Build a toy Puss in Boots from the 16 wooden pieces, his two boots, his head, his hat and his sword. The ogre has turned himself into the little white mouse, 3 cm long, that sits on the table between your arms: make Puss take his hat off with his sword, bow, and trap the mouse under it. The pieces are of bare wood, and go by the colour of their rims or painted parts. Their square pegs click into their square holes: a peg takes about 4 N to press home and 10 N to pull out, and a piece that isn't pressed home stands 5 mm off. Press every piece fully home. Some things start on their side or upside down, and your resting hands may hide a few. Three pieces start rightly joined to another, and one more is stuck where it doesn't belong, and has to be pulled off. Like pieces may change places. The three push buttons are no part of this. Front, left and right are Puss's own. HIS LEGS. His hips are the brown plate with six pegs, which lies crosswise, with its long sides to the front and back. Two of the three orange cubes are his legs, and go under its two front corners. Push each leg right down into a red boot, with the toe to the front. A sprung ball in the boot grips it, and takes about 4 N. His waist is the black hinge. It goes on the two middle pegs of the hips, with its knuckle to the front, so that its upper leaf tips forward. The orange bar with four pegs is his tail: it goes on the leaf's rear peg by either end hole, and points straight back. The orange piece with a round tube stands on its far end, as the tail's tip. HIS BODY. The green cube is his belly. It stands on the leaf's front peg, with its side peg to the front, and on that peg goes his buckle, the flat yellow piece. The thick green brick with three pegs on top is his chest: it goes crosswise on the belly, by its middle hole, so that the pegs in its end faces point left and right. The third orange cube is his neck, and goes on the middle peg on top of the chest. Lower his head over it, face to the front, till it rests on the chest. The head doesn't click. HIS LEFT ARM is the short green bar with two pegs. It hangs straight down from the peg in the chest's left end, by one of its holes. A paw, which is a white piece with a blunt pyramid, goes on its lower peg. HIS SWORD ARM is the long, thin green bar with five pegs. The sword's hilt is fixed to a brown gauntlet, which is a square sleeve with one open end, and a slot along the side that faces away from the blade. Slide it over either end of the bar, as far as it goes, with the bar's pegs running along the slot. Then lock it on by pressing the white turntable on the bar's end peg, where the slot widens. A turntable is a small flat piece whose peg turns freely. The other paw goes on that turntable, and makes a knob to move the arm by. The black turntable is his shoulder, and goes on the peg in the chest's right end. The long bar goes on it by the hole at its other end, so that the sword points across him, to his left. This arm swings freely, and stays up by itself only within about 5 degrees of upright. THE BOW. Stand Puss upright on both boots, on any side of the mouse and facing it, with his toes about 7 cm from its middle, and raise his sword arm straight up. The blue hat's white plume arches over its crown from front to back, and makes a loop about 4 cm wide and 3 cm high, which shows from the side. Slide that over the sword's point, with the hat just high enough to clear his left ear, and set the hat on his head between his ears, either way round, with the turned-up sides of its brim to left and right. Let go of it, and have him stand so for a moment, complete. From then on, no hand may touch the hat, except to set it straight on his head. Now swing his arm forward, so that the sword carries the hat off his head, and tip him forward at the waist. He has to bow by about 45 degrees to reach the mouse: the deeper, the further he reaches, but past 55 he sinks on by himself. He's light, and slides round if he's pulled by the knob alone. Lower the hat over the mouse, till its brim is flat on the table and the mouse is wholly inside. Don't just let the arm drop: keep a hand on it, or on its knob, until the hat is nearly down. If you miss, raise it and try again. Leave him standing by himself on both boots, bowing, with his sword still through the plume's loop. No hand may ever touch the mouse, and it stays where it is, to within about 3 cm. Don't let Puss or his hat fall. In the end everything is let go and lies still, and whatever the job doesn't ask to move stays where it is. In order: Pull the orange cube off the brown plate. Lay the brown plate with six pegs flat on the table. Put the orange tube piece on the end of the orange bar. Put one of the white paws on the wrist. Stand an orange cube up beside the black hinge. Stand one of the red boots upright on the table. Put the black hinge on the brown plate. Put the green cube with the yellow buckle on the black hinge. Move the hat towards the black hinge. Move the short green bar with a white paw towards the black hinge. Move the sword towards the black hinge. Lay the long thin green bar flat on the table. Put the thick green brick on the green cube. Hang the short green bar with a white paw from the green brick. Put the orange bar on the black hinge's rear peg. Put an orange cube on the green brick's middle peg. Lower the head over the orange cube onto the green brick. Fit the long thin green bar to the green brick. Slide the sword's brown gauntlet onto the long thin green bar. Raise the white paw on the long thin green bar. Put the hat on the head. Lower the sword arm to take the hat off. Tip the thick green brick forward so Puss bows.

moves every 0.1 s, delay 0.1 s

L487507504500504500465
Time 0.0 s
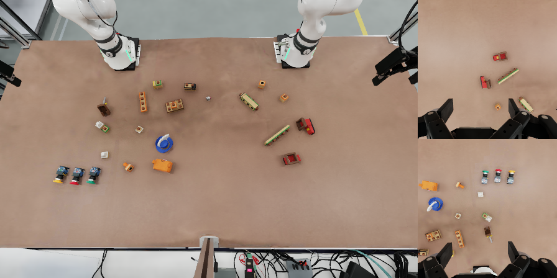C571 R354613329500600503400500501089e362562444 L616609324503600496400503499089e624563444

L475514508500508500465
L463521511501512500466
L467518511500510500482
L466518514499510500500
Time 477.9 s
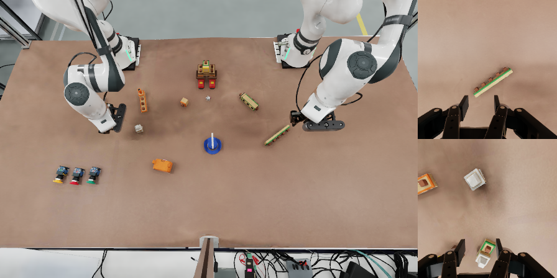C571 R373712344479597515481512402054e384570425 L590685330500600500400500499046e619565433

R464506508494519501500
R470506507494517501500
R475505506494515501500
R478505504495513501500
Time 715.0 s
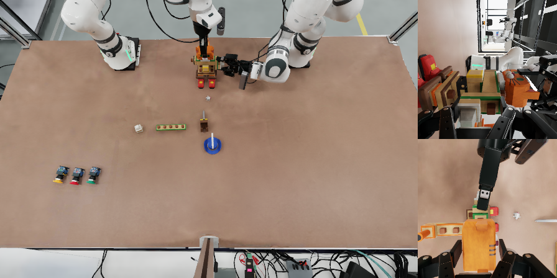C571 R493680423505600498497498400063e383564450 L504698423403501525499400499063e595580415

R496490502
R494494502
R494496503
R494497503
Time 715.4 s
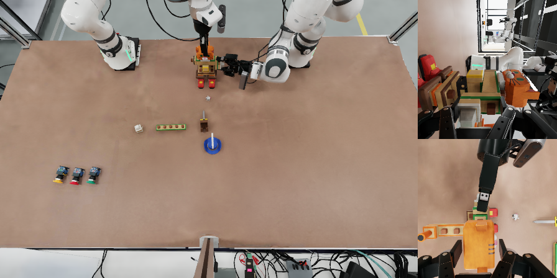C571 R493679423506600498497498400063e382564450 L504698423403501525499400499063e595580415

R494498503
R495497502
R497498502
R498499501
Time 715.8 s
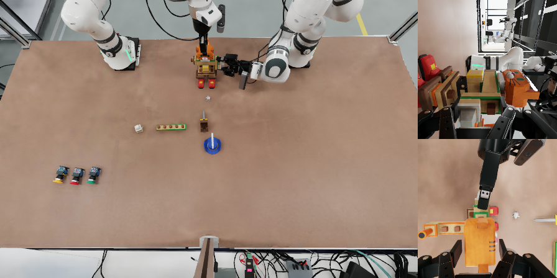C571 R492678423504600498497498400063e382564450 L504698423403501525499400499063e595580415

hold
hold
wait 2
R498482500
R498463501
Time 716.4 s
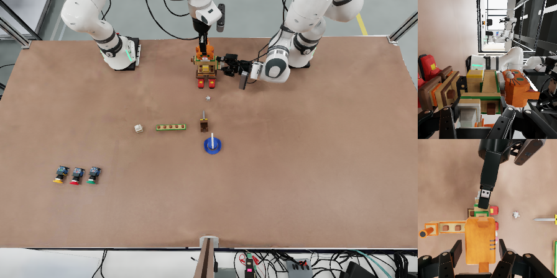C571 R491677423504600498497498400063e380564450 L504698423403501525499400499063e595580415

R496459498501509499491
R496462496501517498491
R492474491502523497491
R489485486502525497500
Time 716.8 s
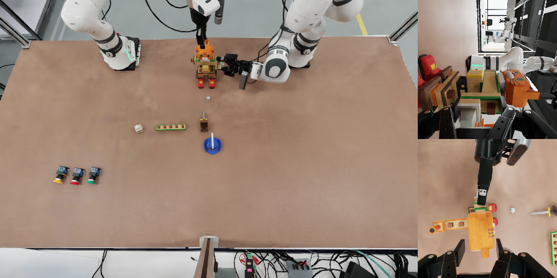C571 R490666423505600497484498401054e375563452 L504698423403501525499400499063e595580415

R486493481503526497500
R482497479503527497500
R480499478504527497500
R479498478504527496500
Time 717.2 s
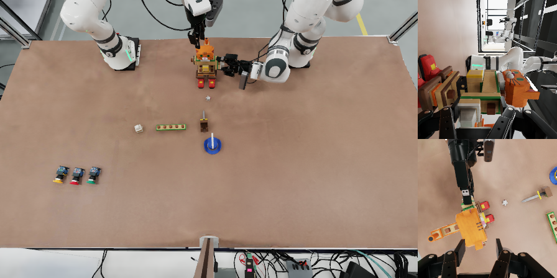C571 R486664417506600497458500409054e371562452 L504698423403501525499400499063e595580415

R478498478504527496500
R478499477504527495500
R478500476504527495500
R479501475503527495500
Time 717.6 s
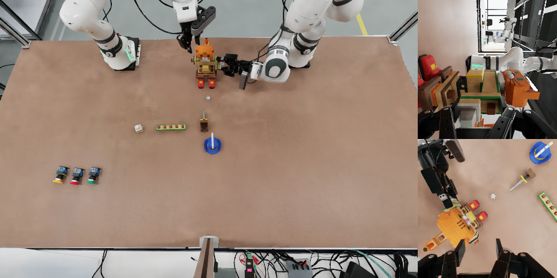C571 R479664410506600498435503424054e367562453 L504698423403501525499400499063e595580415

R479502474503527495500
R480503474503527494500
R480504474504527494500
R479505473504527494500
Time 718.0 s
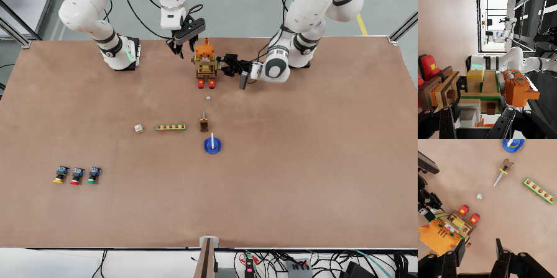C571 R472664402508600498417506445054e363561454 L504698423403501525499400499063e595580415

R479506473504527494500
R479506472503527494500
R479506472503528494500
R478507473503528494500
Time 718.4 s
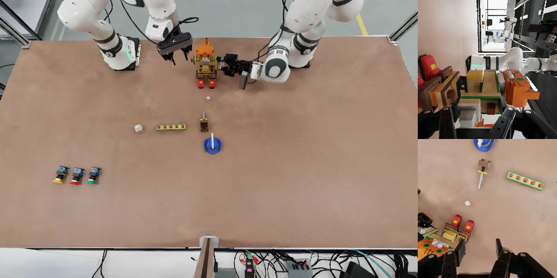C571 R464666394510600499405509470054e361561454 L504698423403501525499400499063e595580415

R478507473504527494500
R478508472504527494500
R478509471504527494500
R479510471503528495500
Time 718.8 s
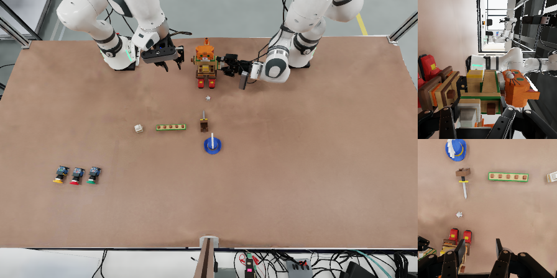C571 R457669386512599500401512498054e359561454 L504698423403501525499400499063e595580415

R479511471504528495500
R479511471504527495500
R480513470504527495500
R480515469504527495500
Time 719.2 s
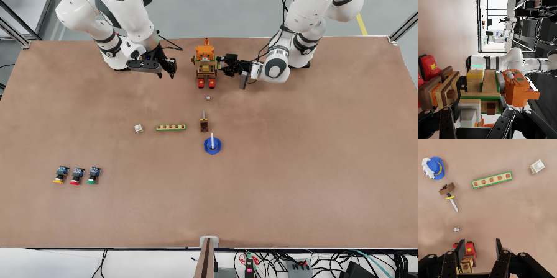C571 R449672378514599500404514525054e359562454 L504698423403501525499400499063e595580415

R480517469504528495500
R481520468504528496500
R482522467504528496500
R482525466504527497500
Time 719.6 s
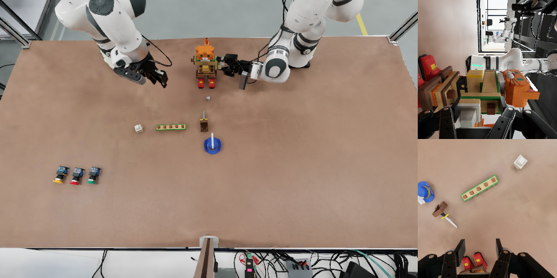C571 R442676371517598500416515551054e359562453 L504698423403501525499400499063e595580415

R483527465505527497500
R483529465505527497500
R483531464505528497500
R482533464505528498500
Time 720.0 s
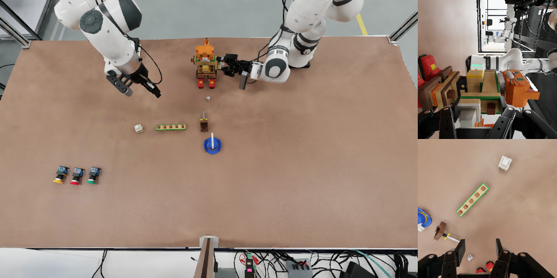C571 R436682364520598501433513573054e362562449 L504698423403501525499400499063e595580415

R482535465505528498500
R483537465505527498500
R484540466504527498500
R484542466505527499500
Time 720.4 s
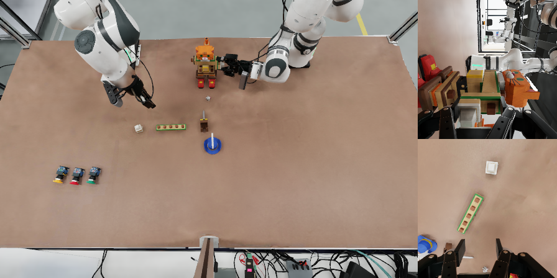C571 R430691357523597502455509589054e367563443 L504698423403501525499400499063e595580415

R486546467505527499500
R488547469504525500500
R490540471503520500500
R493537475502516501500
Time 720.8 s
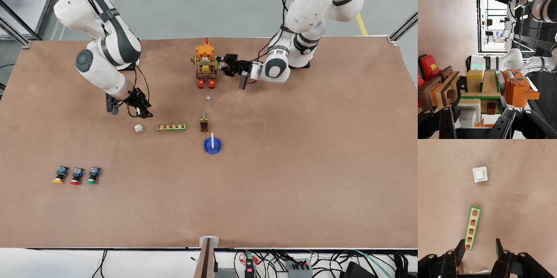C571 R426703353525597502478503598054e373565436 L504698423403501525499400499063e595580415

R495532478501513501500
R497528480500511500500
R497524482500509500500
R498521483499507500500
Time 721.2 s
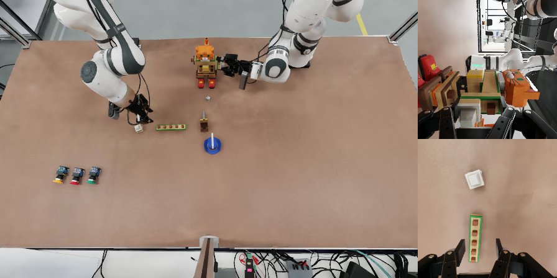C571 R426710351526597503490500599054e379567431 L504698423403501525499400499063e595580415

R498518484499505501500
R498517485498505501500
R498517485498505501500
R498517485498505500500
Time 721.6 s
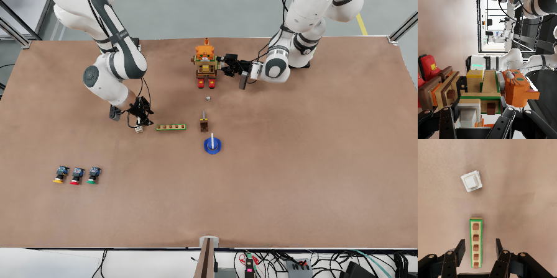C571 R425713350526597503494499600054e381568428 L504698423403501525499400499063e595580415

R498517486499504500500
R497514486498503501500
R497512485
R497509486
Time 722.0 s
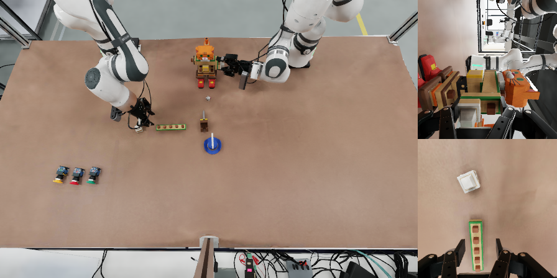C571 R425715350526597503497498600054e382569427 L504698423403501525499400499063e595580415

R498508486
R498507487
R497507487
R497507489
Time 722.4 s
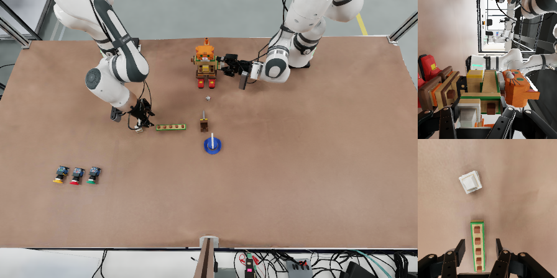C571 R425716349526597501498499600054e383570426 L504698423403501525499400499063e595580415

R498506492
R499504495
R500501498
hold
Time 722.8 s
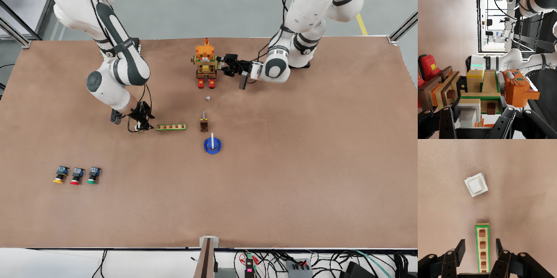C571 R425718346525597500498500600054e385571424 L504698423403501525499400499063e595580415

R500498501
R500497502
R500497502
R500498502
R500498502
R500498502
R500498502
R500498502
R504512502500500498500
R509526502500500496500
R509536501501500496500
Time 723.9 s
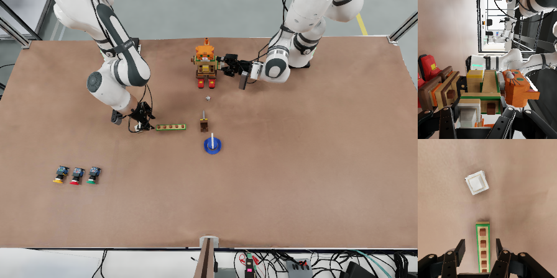C571 R427718347528596500499501600054e386572423 L504698423403501525499400499063e595580415

R506543500
R505543496
R506536493
R506528492
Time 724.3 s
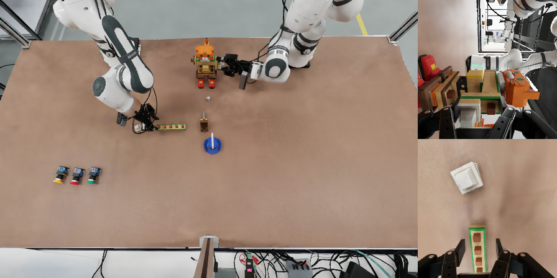C571 R429728349530595501498500600054e389575419 L504698423403501525499400499063e595580415

R505521493
R503515493
R502511494
R501509494
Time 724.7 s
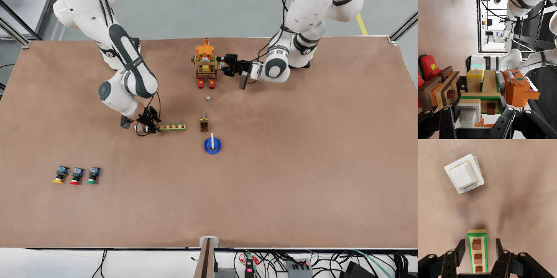C571 R430732348530595501498499600054e392578416 L504698423403501525499400499063e595580415

R501509495
R500509496
R500509496500500501460
R500509496500500501460
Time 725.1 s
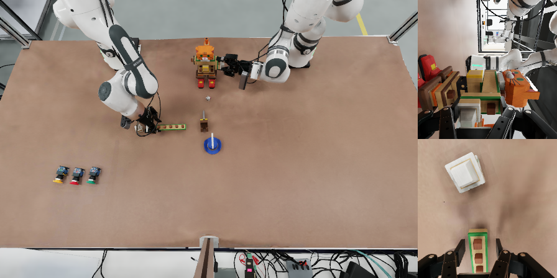C571 R430732348530595501498500600052e392578416 L504698423403501525499400499063e595580415

R500509496500500501460
R500508496500500501465
R500508497500500501470
R500508497500500501470
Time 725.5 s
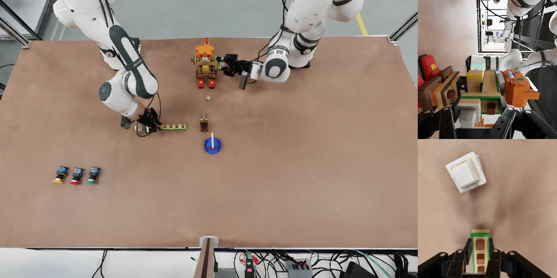C571 R430732348530595501498500600031e392578416 L504698423403501525499400499063e595580415

R499508497500500501470
R500508497
R500508497
R499508497
R499508497
R499502497
R499496497
R499472498
R499448498
R499449501
R501456507
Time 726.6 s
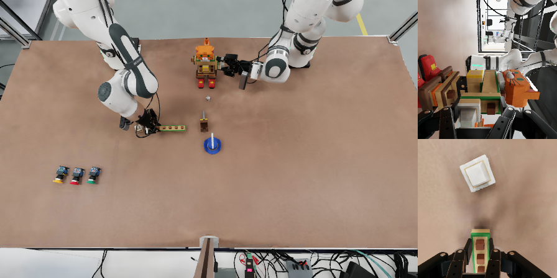C571 R430727343528596499498502600031e391577417 L504698423403501525499400499063e595580415

R500469514
R496483518
R494489519503500501490
R494490518503500501490
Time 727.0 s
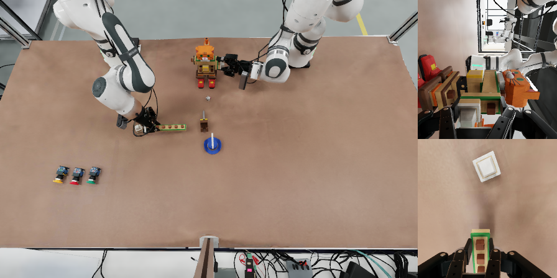C571 R431722343530596499498502600031e388574421 L504698423403501525499400499063e595580415

R497488514
R499487509
R500489504
R500494501
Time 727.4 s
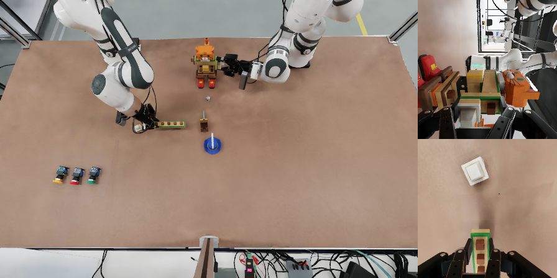C571 R430719347529596501498500600031e387572423 L504698423403501525499400499063e595580415

hold
R500503498
R500505497
R500505497
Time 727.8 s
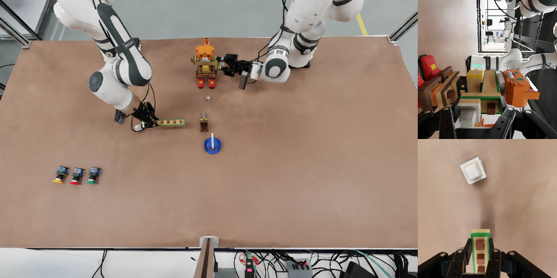C571 R430718348530595501498500600031e385571424 L504698423403501525499400499063e595580415

R500505497
R500505497
R500504497
R501504497
R501503496
R501502496
R502501495
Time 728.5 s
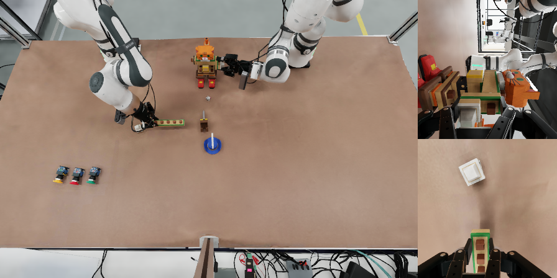C571 R430719348529596501498499600031e386572424 L504698423403501525499400499063e595580415

R502500496
R501500497
hold
hold
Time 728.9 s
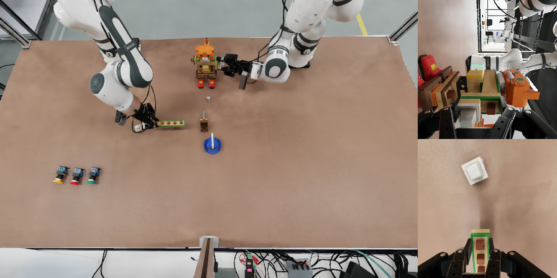C571 R430719347529596501498500600031e386572423 L504698423403501525499400499063e595580415

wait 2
R502490508500500492490
R504480515499500484490
R507473529499500477490
R507467542500500473490
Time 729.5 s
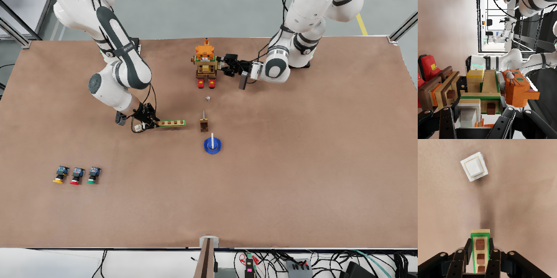C571 R432718348538592500499501600031e385571424 L504698423403501525499400499063e595580415

R505469538500500479490
R506468543499500479490
R510469547499501478490
R510474543499500481490
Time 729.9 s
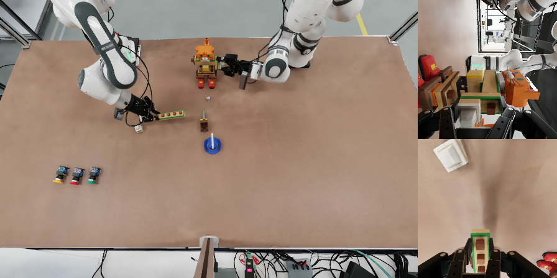C571 R434713357557582500499501600031e379568428 L504698423403501525499400499063e595580415

R509476546499501480490
R510475547499501478490
R508476542498501480490
R507476544498501479490
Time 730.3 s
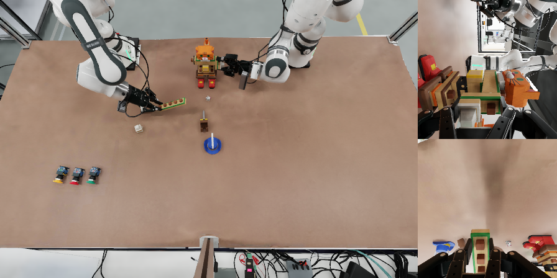C571 R437710369570571501498500600031e375566432 L504698423403501525499400499063e595580415

R508474545498502478490
R507475540498502480490
R507476542498503479490
R508475544498503477490
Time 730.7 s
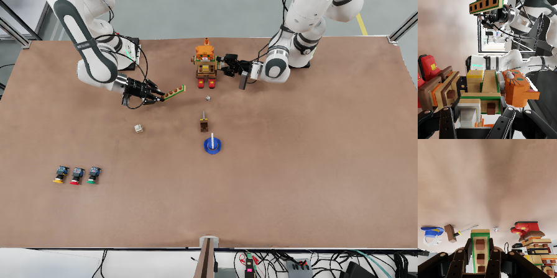C571 R440707380582557502498500600031e372565434 L504698423403501525499400499063e595580415

R508477539498503479490
R507478540498504479490
R508478541498504478490
R507481535498504481490
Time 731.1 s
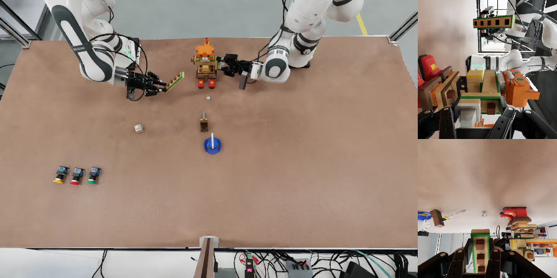C571 R444702393592539502498501600031e372565434 L504698423403501525499400499063e595580415

R506485537498504480490
R508488538498504479490
R506492531499505482490
R506496533500505482490
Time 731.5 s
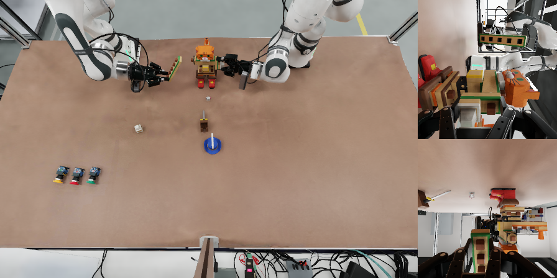C571 R447697405598519502498502600031e375567429 L504698423403501525499400499063e595580415

R507496533500505481490
R506496527499505483490
R507499526500504484490
R507500523500504485490
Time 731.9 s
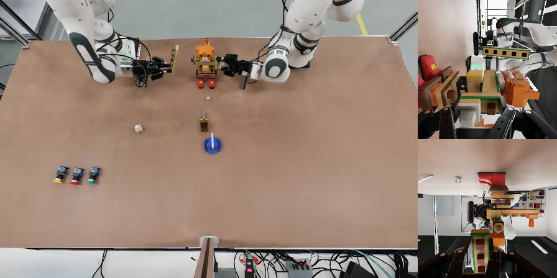C571 R449695415600501501499502600031e383575417 L504698423403501525499400499063e595580415

R509499519500504486490
R508500515499504488490
R508501511499503489490
R508500507499503490490e512534469
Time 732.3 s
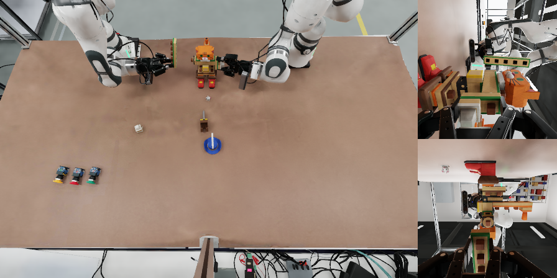C571 R452694422599488500500502600031e391585406 L504698423403501525499400499063e595580415

R507499505499503491490e508531473
R506497505499503491490
R504495506500503491490
R504495508500502490490
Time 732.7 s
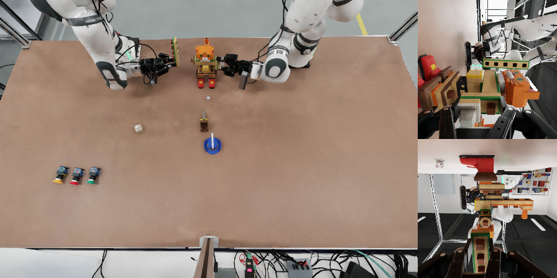C571 R455695423598480498502502600031e395594399 L504698423403501525499400499063e595580415

R503495508499501492490
R501497505499501494490
R499497503499501497490
R498495502
